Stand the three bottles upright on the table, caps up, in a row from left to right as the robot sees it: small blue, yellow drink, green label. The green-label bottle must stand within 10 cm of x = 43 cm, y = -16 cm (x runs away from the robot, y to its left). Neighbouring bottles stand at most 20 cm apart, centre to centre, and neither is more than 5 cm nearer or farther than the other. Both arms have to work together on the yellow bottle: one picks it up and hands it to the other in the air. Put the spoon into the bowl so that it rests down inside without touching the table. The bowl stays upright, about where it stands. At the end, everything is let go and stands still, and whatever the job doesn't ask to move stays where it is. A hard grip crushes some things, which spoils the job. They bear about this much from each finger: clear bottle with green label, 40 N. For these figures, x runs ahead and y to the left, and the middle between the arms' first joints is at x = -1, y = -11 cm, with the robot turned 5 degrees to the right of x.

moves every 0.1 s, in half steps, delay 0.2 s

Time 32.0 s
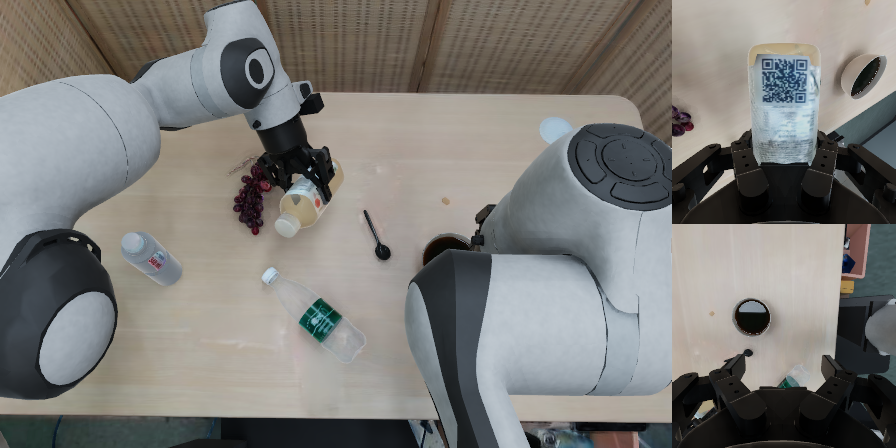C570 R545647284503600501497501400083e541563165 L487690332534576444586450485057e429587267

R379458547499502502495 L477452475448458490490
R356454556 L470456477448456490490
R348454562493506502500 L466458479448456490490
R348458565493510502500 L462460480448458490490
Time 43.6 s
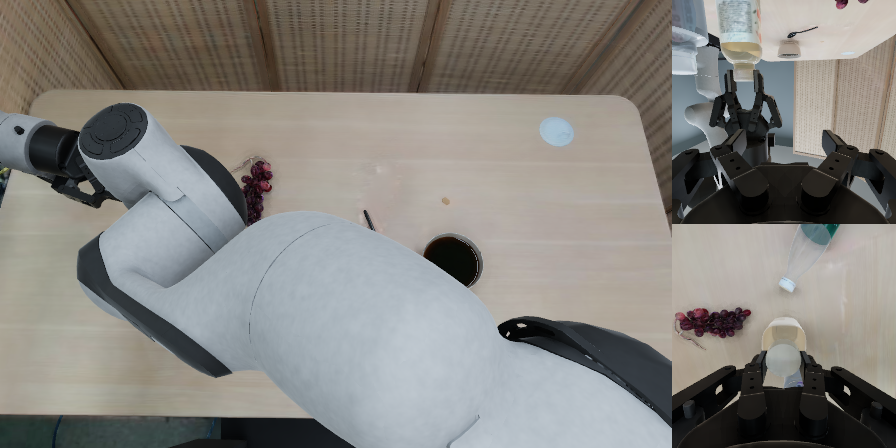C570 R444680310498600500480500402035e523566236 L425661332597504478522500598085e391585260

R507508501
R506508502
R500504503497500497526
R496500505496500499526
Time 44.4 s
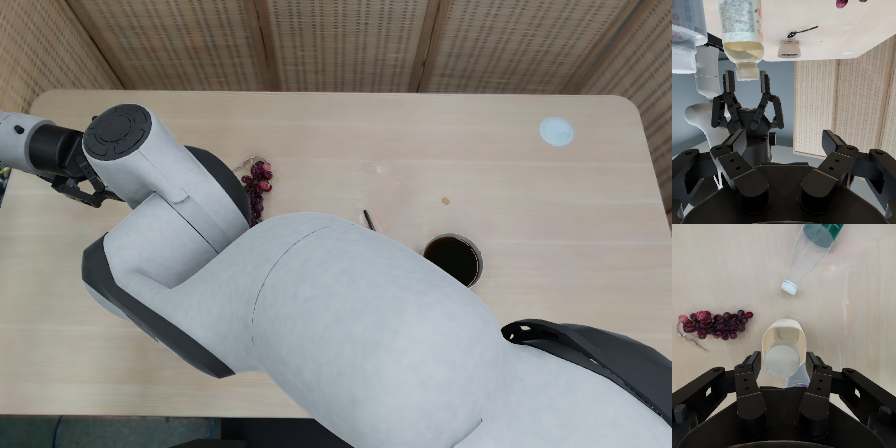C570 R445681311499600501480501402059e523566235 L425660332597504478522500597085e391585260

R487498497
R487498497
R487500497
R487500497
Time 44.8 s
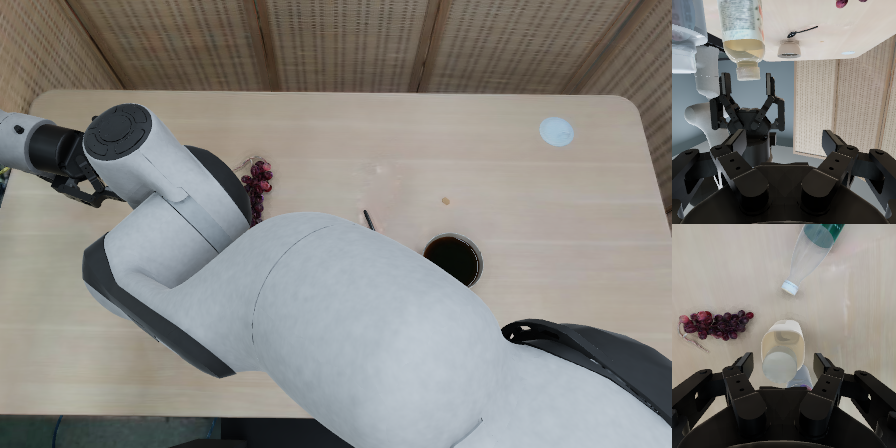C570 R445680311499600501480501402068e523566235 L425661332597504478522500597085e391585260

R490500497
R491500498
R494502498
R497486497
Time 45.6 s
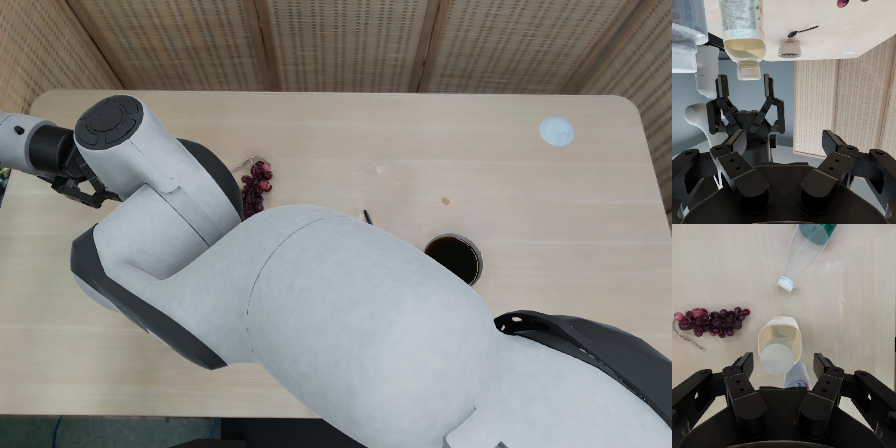C570 R442679310499600498479498402068e523567236 L425660332597504478522500597085e391585260

R602424448496516480500
R635480428491524471500
R652532419490532465500
R655576416488536461517
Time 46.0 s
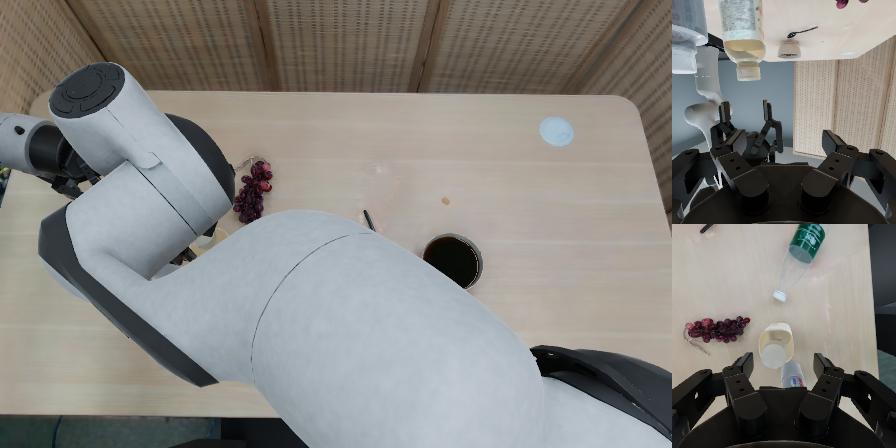C570 R450667306506600493473495404068e525563230 L425661332597504478522500598085e391585260

R654602421488538461517
R649614430490538460514
R642618437491538458506
R622612449491534461500
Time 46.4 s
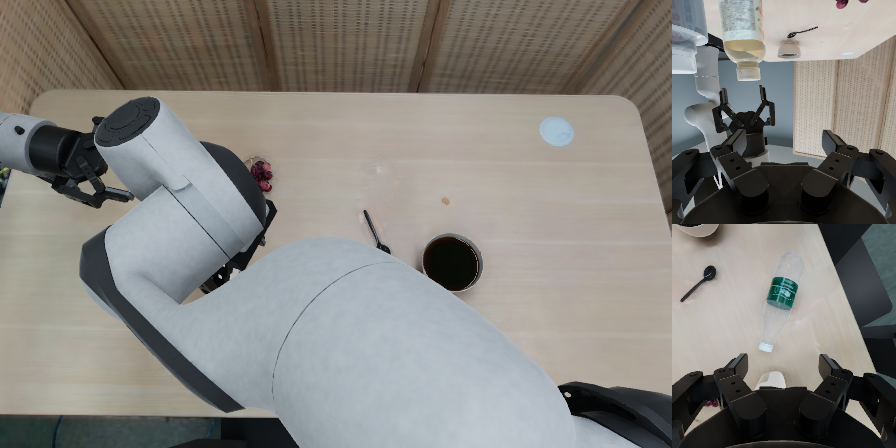C570 R467677295520596482457492410082e526562227 L425661332597504478522500598085e391585260

R605606460491530464500
R577590474495522472500
R558576484497518479500
R538552493499510486500
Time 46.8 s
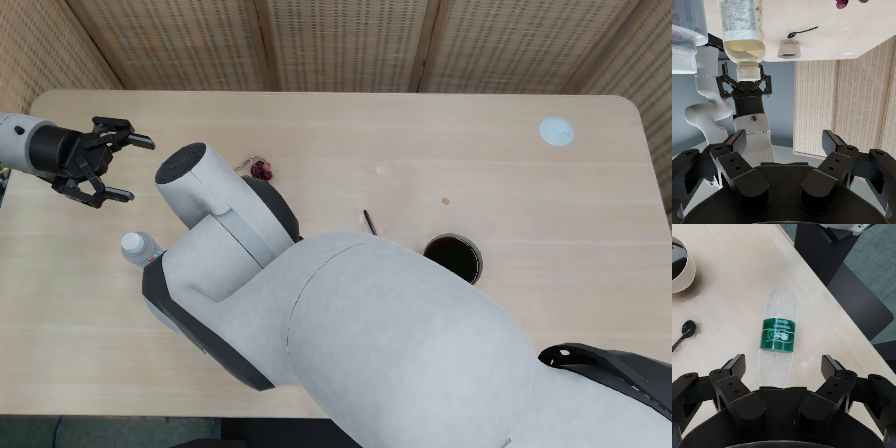C570 R484695286534589469439496421085e526565234 L425661332597504478522500598085e391585260

R525534498502504491500
R517516504505500494500
R512506508508498496500
R509502511507498498500
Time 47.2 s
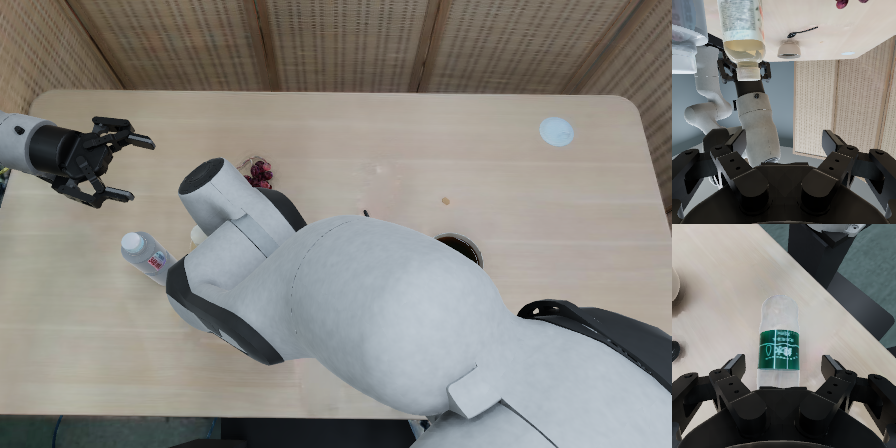C570 R488702284537586465435497424085e525568239 L425661332597504478522500598085e391585260

R509500511507498498500
R509500511507498498500
R511502509507498498500
R509502508507498498500
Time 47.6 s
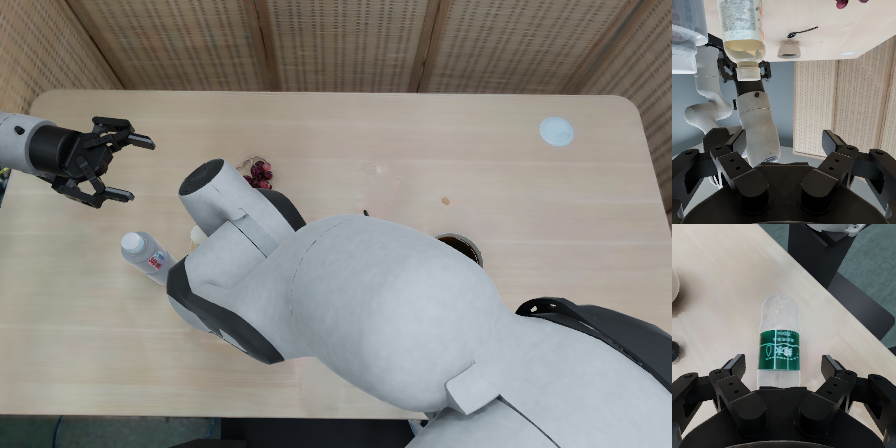C570 R488702284537586465435497424085e525568239 L425661332597504478522500598085e391585260

R507502504
R504502501
R504500498
R504500495
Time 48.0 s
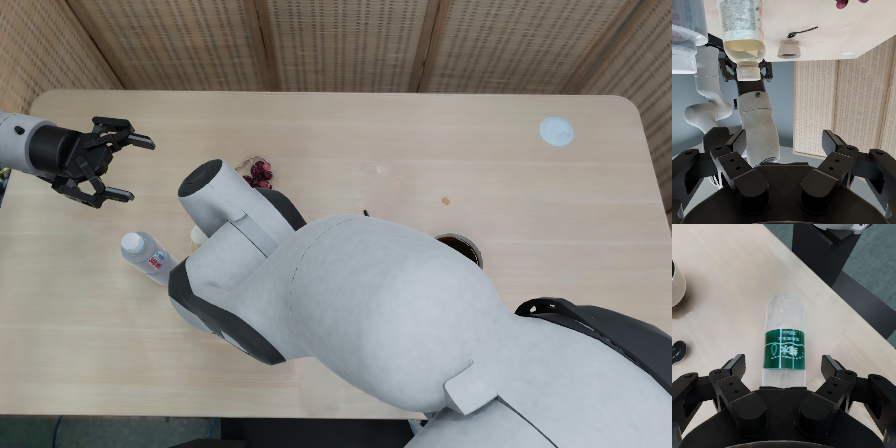C570 R489702286539586467436500423085e525568239 L425661332597504478522500598085e391585260

R504498495
R504496495
R503496497
R501496498
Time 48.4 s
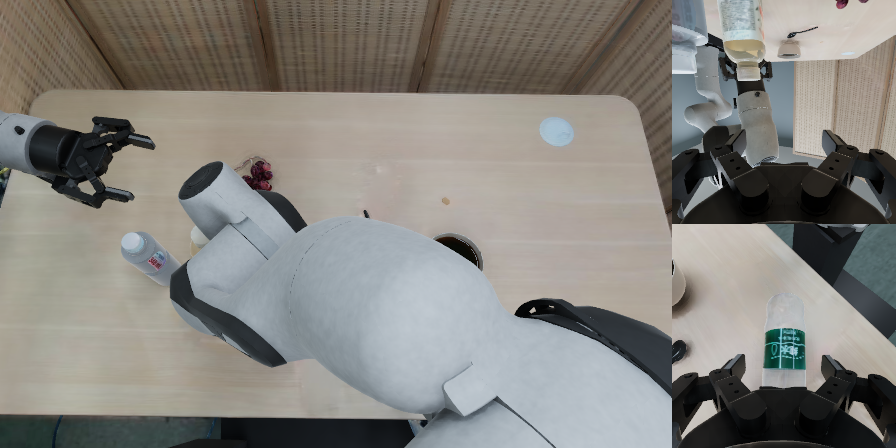C570 R489703285538587468436500423085e525568239 L425661332597504478522500598085e391585260

hold
hold
hold
hold
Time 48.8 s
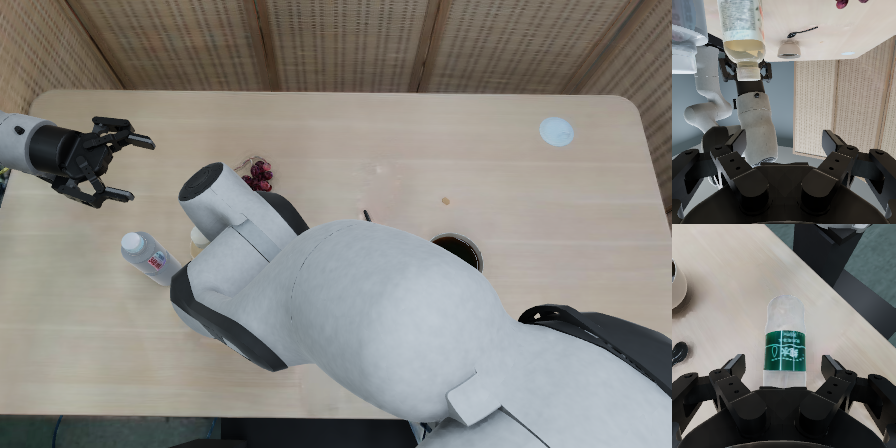C570 R489702285539587468436501423085e525567238 L425661332597504478522500598085e391585260

hold
R500518497
R502536494
R504556493
R506574492
R505576494
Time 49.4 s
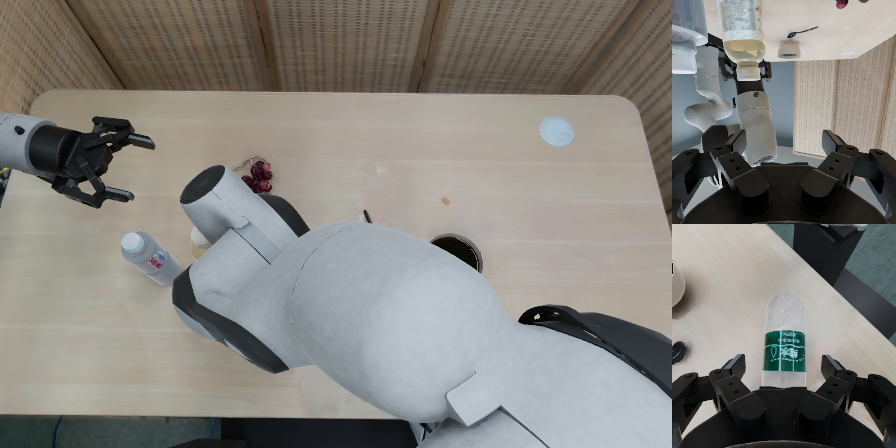C570 R490704285538587469436501423085e524568239 L425661332597504478522500598085e391585260

R504574495
R501558498
R500546500
R497530503
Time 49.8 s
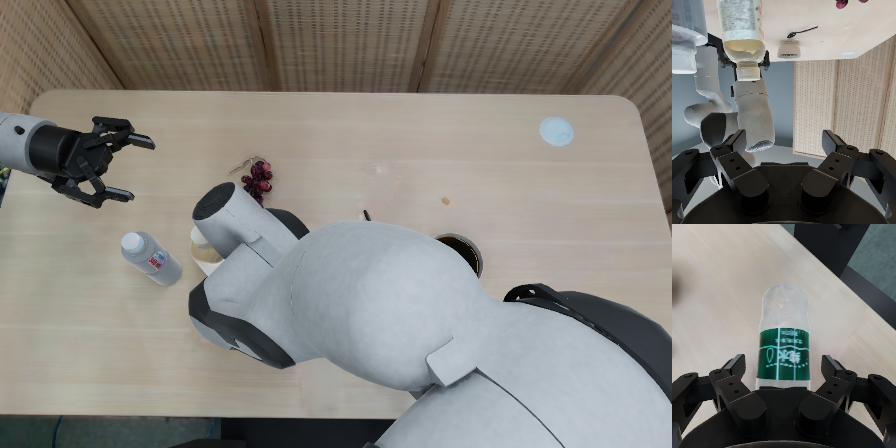C570 R491713283538587469436501423085e523570242 L425661332597504478522500598085e391585260

R496520505
R496514505
R496512505
R496512505498502499460
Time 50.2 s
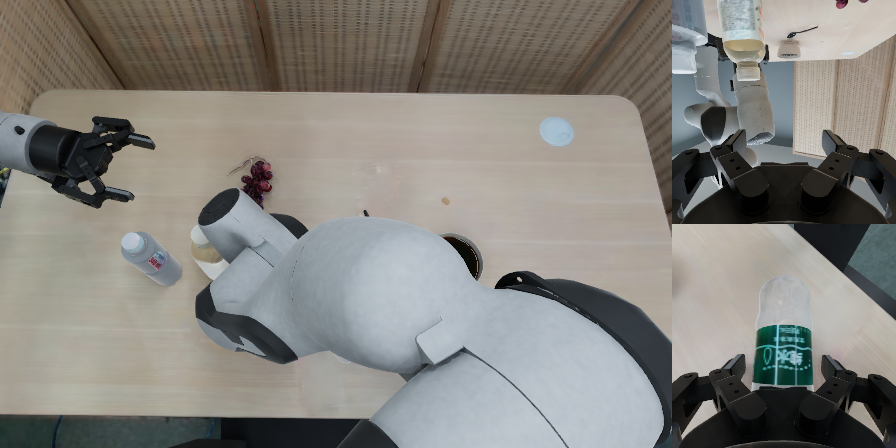C570 R492716283538587468436500423085e523572245 L425661332597504478522500598085e391585260

R496512505497502500460
R496510505497502500460
R495506506499500502460
R495502506500500500460
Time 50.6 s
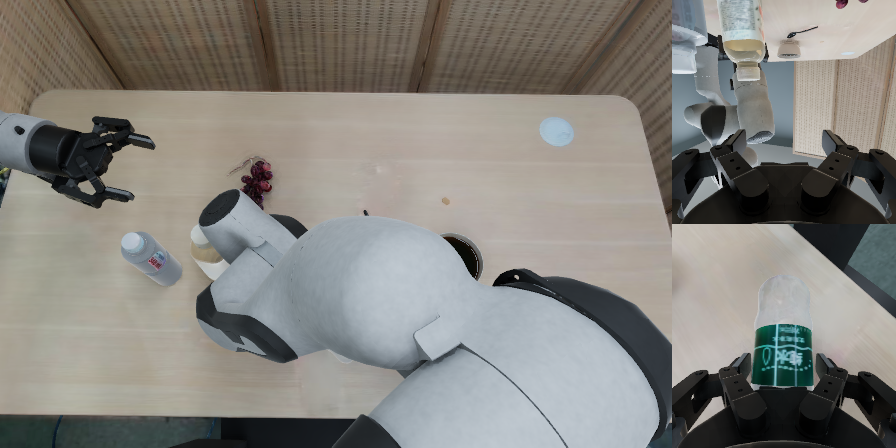C570 R492717283538587468436500423068e523572245 L425661332597504478522500598085e391585260

R497500503500500500460
R499502502500500500460
R499502502500500500460
hold
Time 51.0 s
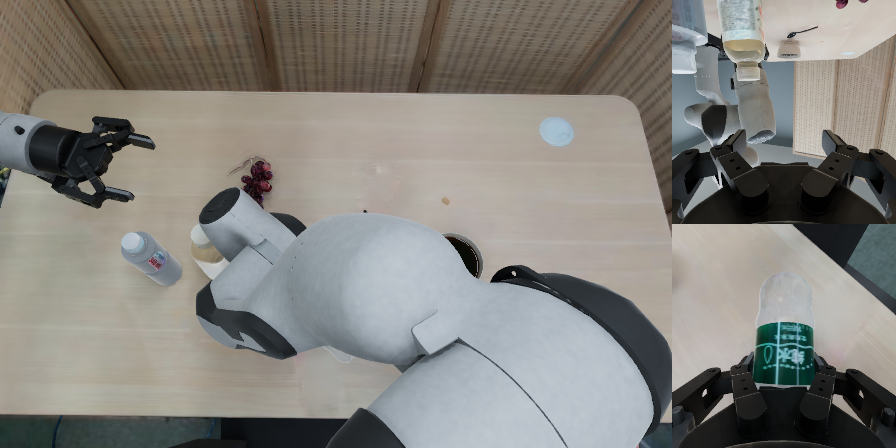C570 R491717283538587468435500424056e522573246 L425661332597504478522500598085e391585260

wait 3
R498486499
R498472499
R500462497
R501452496
R504454493
R505458488
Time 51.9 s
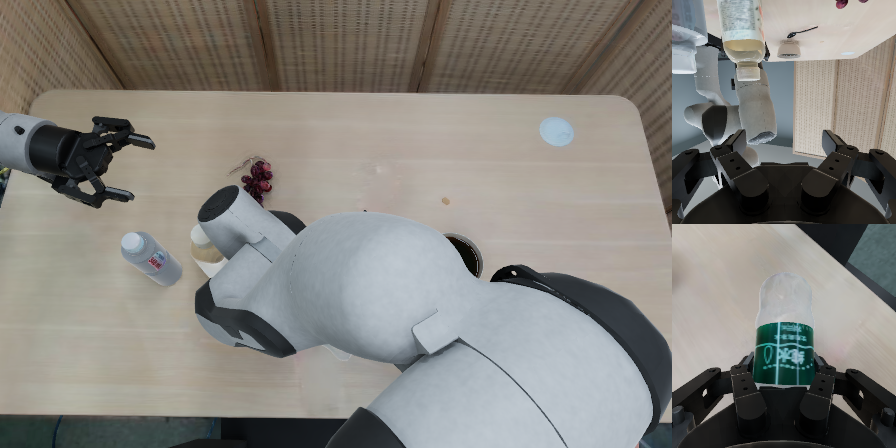C570 R491717284538587469435500424056e522573246 L425661332597504478522500598085e391585260

R504462485
R504468483
R504472485
R505482488
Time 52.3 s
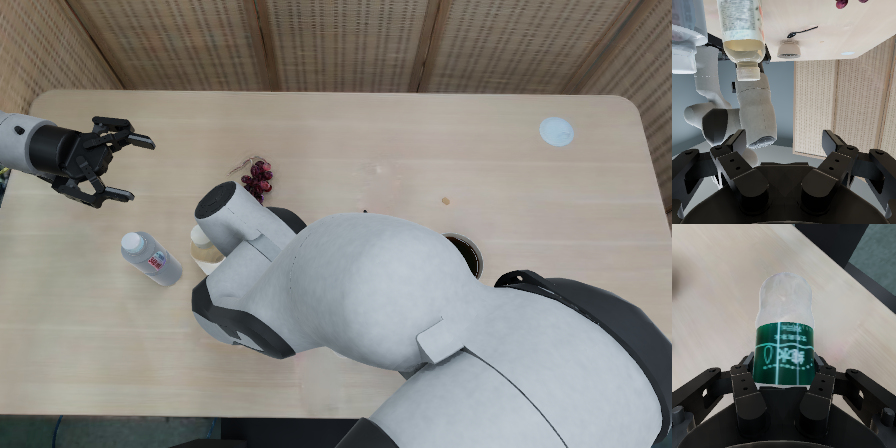C570 R491714285538587469435501424056e523572245 L425661332597504478522500598085e391585260

R508490491
R506500492
R505504494
R503506500
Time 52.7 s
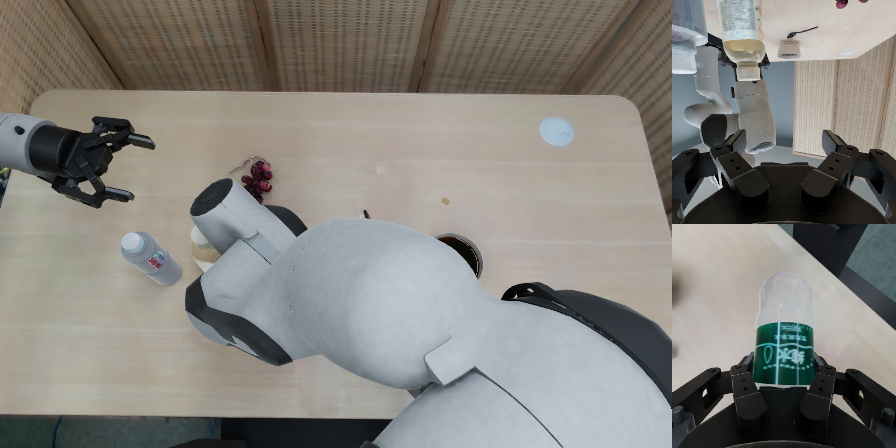C570 R491711284538587468436501424056e523570242 L425661332597504478522500598085e391585260

R500504503
R498504506
R496504505
R495504503
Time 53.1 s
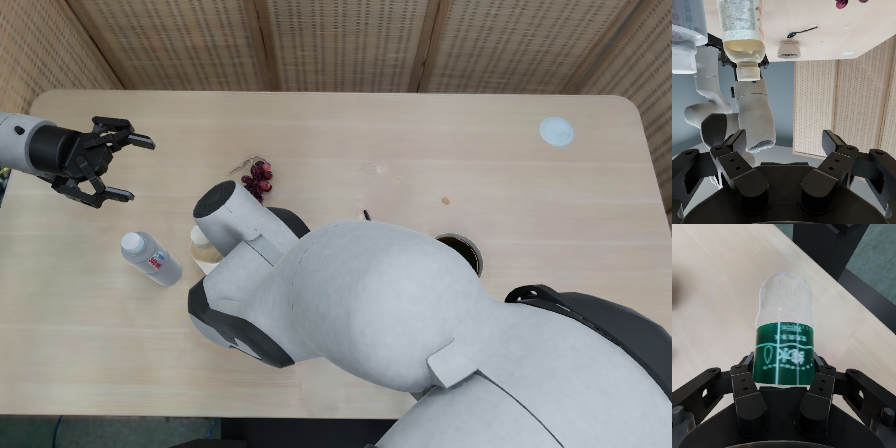C570 R492711283539586468436500424056e524570242 L425661332597504478522500598085e391585260

R495504503
R495504503
R496504505
R497504503
R497502503
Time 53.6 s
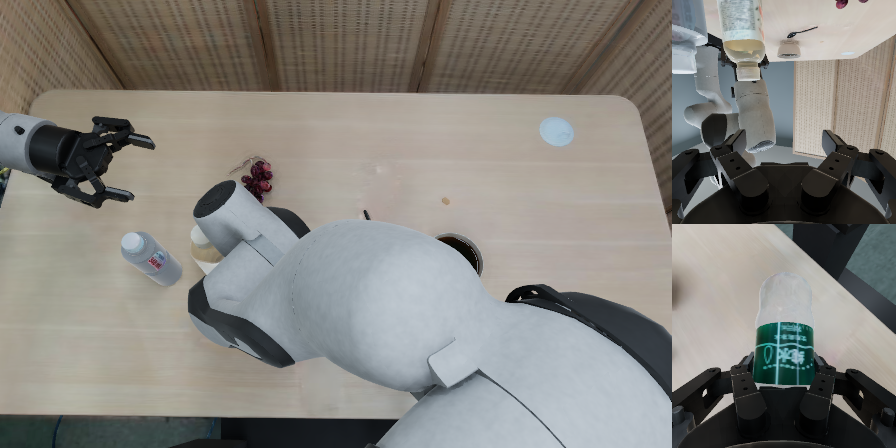C570 R491711283538587468436500424056e524570242 L425661332597504478522500598085e391585260

hold
hold
R500492503504498508490
R503482505504494517490
R512464510511488533490
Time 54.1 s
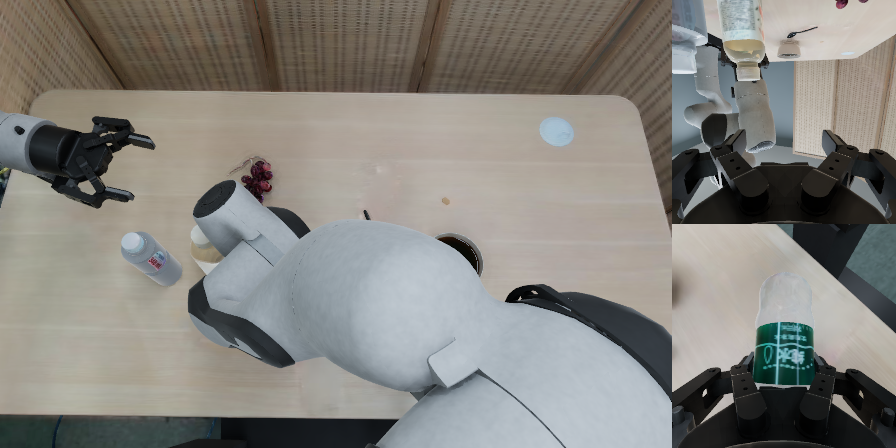C570 R491711284537587468436500423056e524569241 L425661332597504478522500598085e391585260

R525444514515482544490
R536430520520480551490
R543424521524478552490
R537424524526478553490
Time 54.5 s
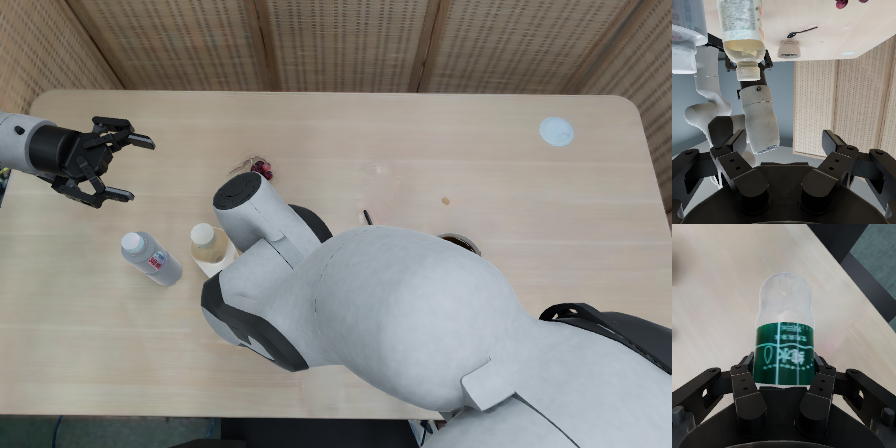C570 R490708288519595474442490419056e528565235 L425661332597504478522500598085e391585260

R532430524527476552490
R516436527527476552490
R505442531527476552490
R491448535526476553490
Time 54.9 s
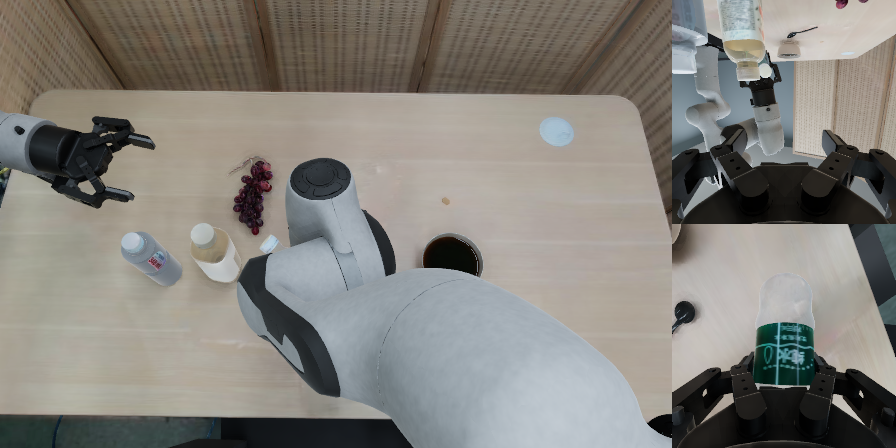C570 R493699294495599485452484414056e533559224 L425661332597504478522500598085e391585260

R480454538526476553490
R468462538524476552490
R458468538524476552490
R445476537523476553490
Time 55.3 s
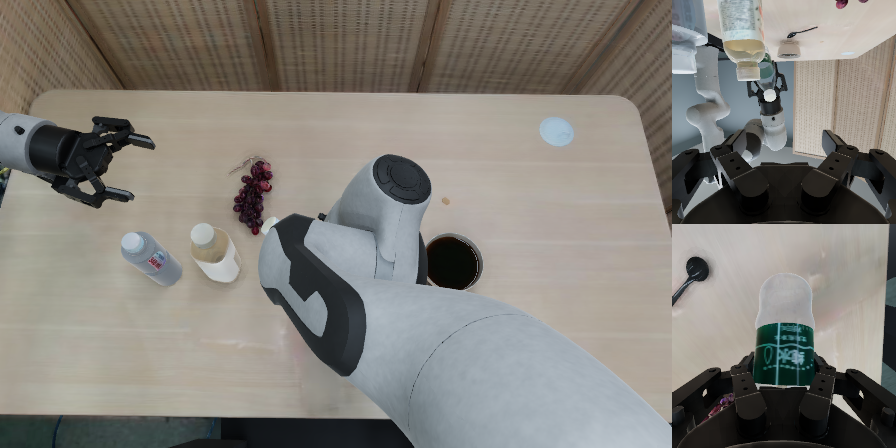C570 R490691301464593496468484407056e535558217 L425661332597504478522500598085e391585260

R436480538523474556490
R428490536519474558490
R424498537519474558490
R428506536516474555490
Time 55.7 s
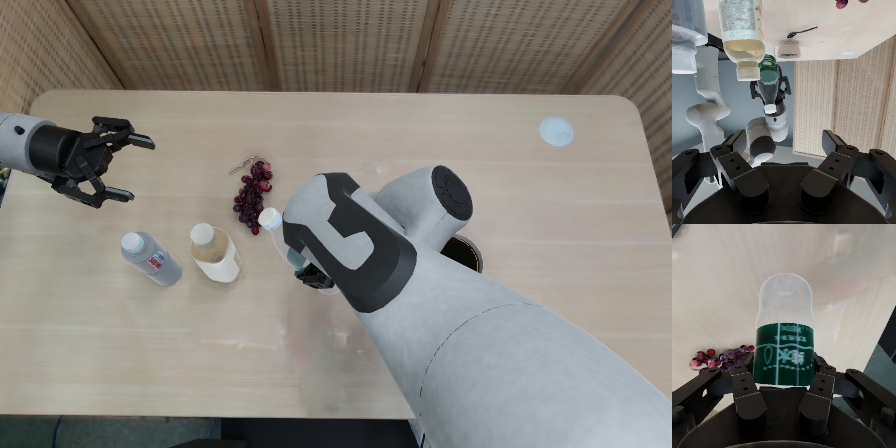C570 R483687306440580503482490402056e536558220 L425661332597504478522500598085e391585260

R435512534516476553490
R444518529514480546490
R452520525512484542490
R463524519510486532490
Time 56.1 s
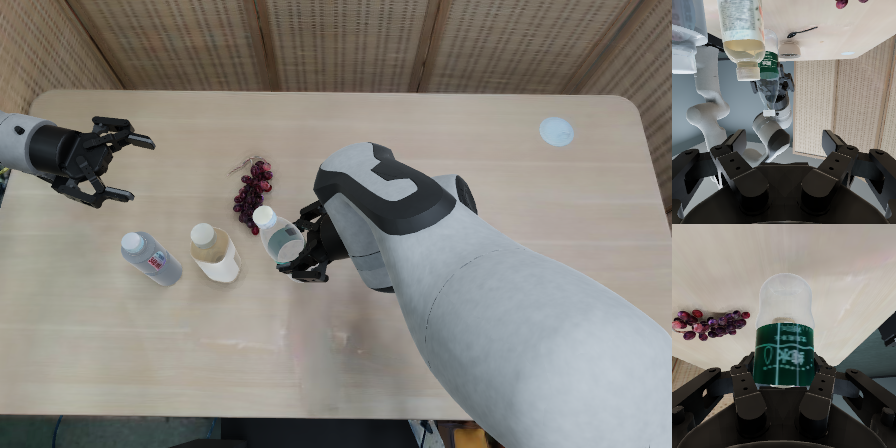C570 R475689309422563502494495400056e537562230 L425661332597504478522500598085e391585260

R471524515508488528490
R480524512504492520490
R484524510502494513490
R485522508502496510490
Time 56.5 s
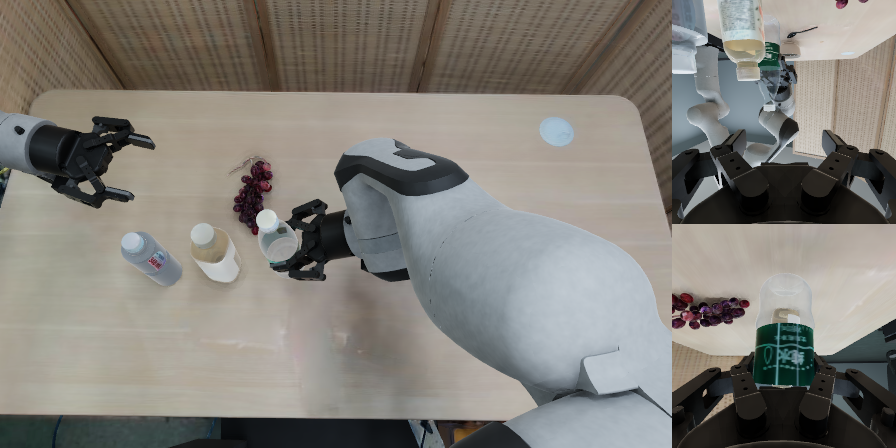C570 R472693310415553500499499400056e538566239 L425661332597504478522500598085e391585260

R486522507501496508490
R486520507501498508490
R489520507499498507490
R489516507500498506490
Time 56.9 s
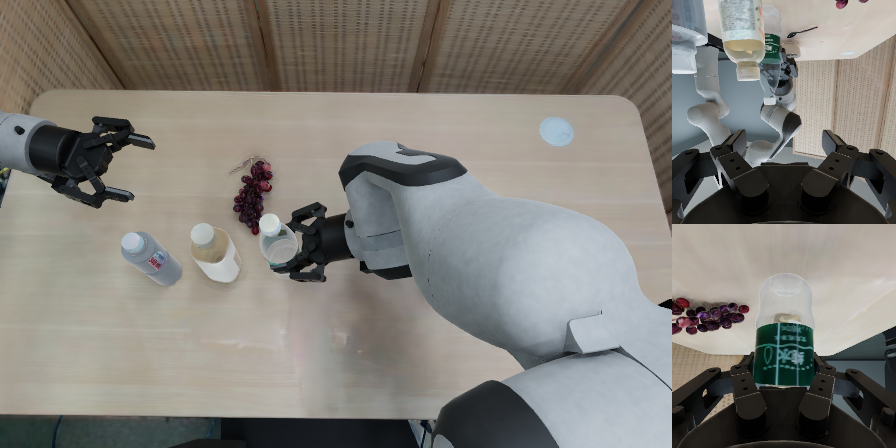C570 R472697311415552500500500400056e538568243 L425661332597504478522500598085e391585260

R489514507500498506490
R489508507500498506490
R489506507
R491502508
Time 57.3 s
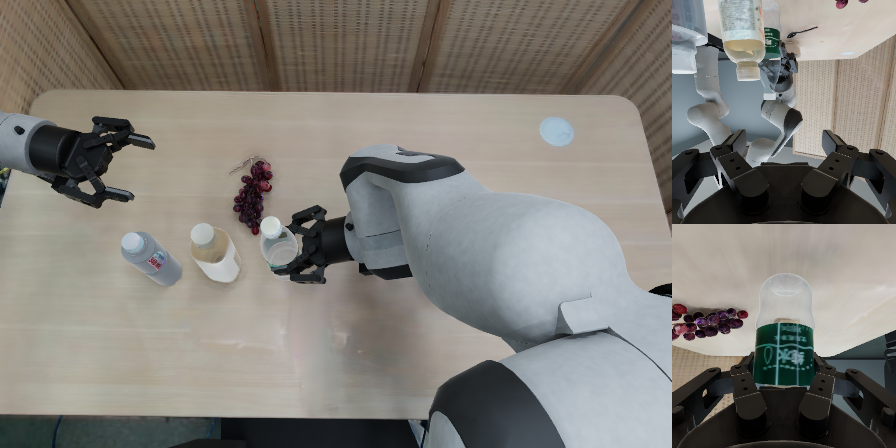C570 R471700311414552500500499400056e539570246 L425661332597504478522500598085e391585260

R490502505
R490502505
R492502504
R492502504
R493502502
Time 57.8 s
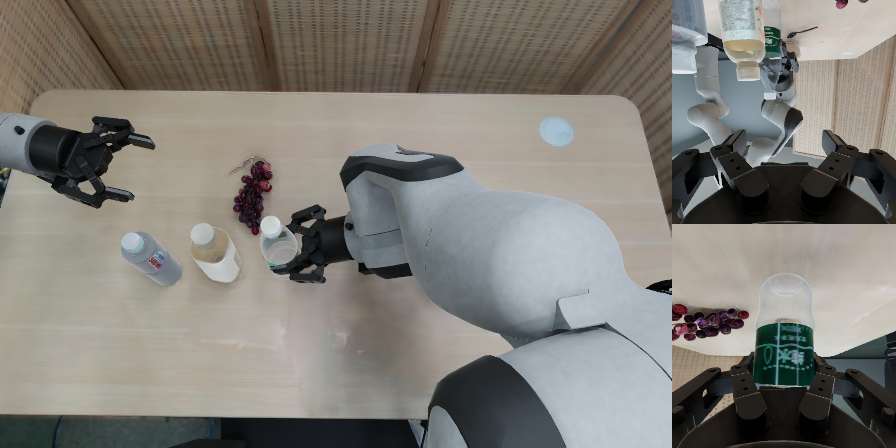C570 R471700311414551500500500400056e539570246 L425661332597504478522500598085e391585260

R494502500
R496502499
R495502496
R497502495
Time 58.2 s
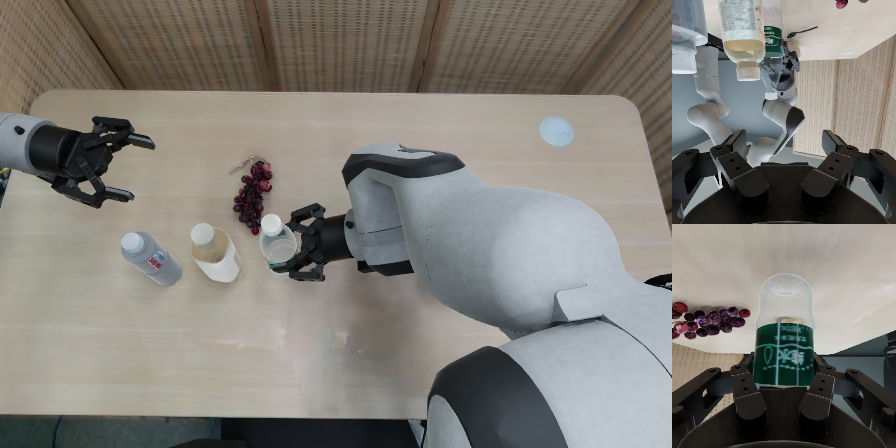C570 R471700312413549499501500400056e539571247 L425661332597504478522500598085e391585260

R498502496
R500502497
R503502497
R503502497
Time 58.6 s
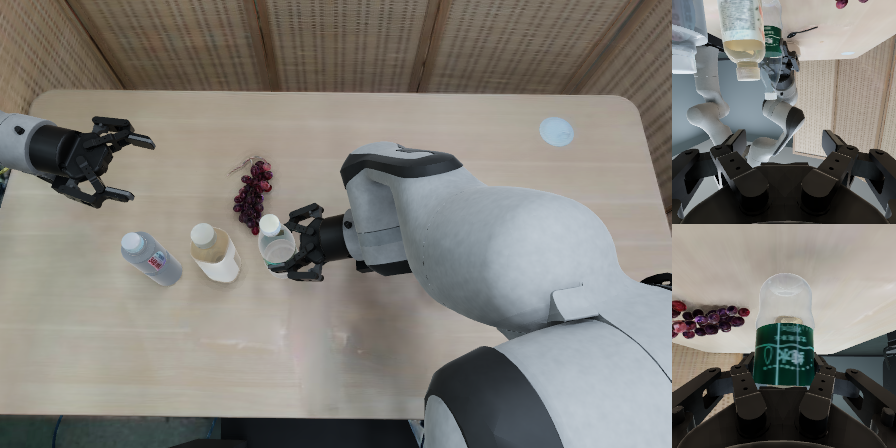C570 R470700312413549499501500400056e538571247 L425661332597504478522500598085e391585260

R503506497
R503510497
R503514497
R503516497
R500500500
hold
R500498500
hold
R500498500500500500522
R500498500500500500522
R500498500500500500522
R502498501500500500516
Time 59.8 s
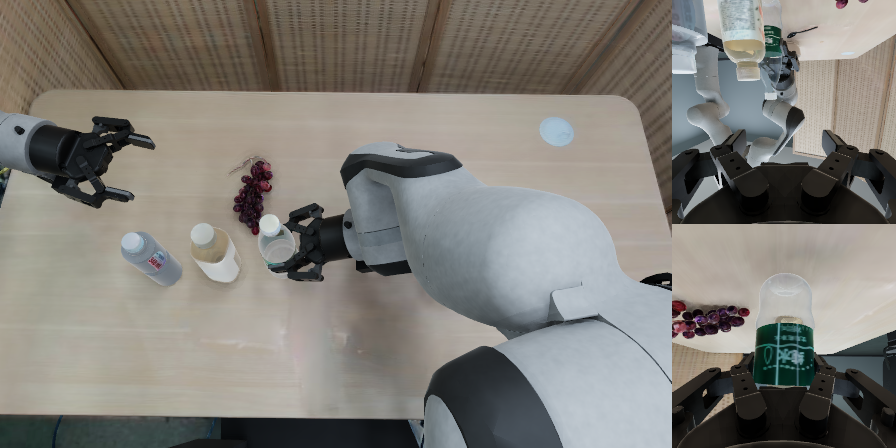C570 R470700312413549499501500400060e538571247 L425661332597504478522500598085e391585260

R502496501500500500508
R500494503
R500494503
R500494503
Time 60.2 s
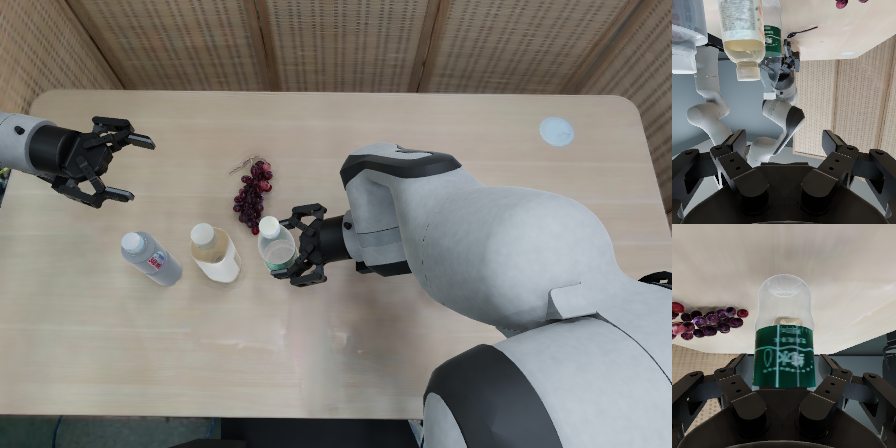C570 R470700312413549499501500400079e538571248 L425661332597504478522500598085e391585260

R502494501
R502496501
R501496498
R501496498
R501496498500500500506
R501496498500500500506
R501496498
R501496498
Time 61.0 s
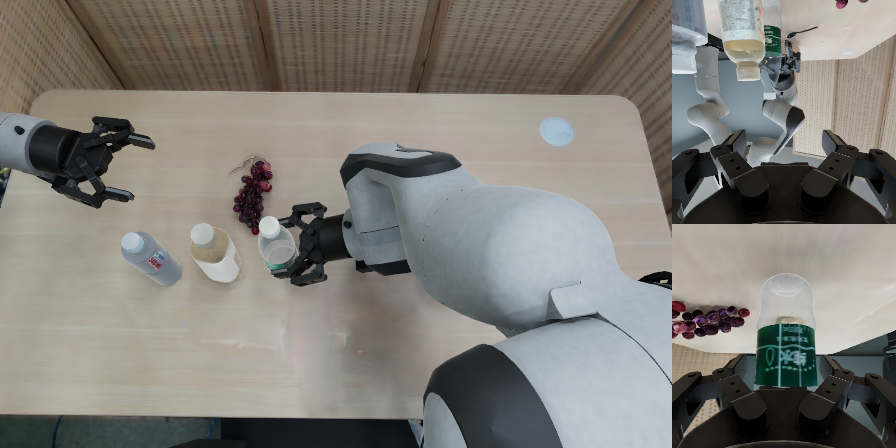C570 R470700312413549499501500400083e538571248 L425661332597504478522500598085e391585260

hold
hold
hold
hold
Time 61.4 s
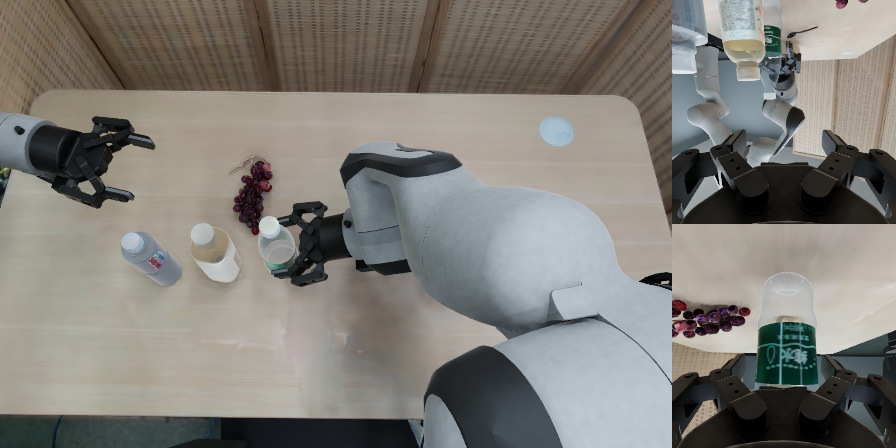C570 R470699312413549499501500400084e539571247 L425661332597504478522500598085e391585260

R501500496
R501500496
R514492496
R524484497
R547468498
R564454499
R576446504496508492500
R579444506491518482500
R571448518485528471500
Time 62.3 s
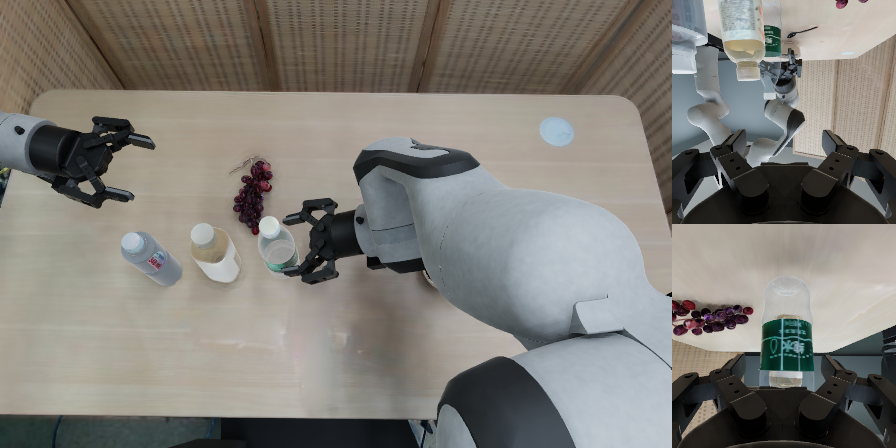C570 R478695313413550499500499400084e540568243 L425661332597504478522500598085e391585260

R565454529481534463500
R559466542478538458500
R555474552478542455500
R553488558478542455460
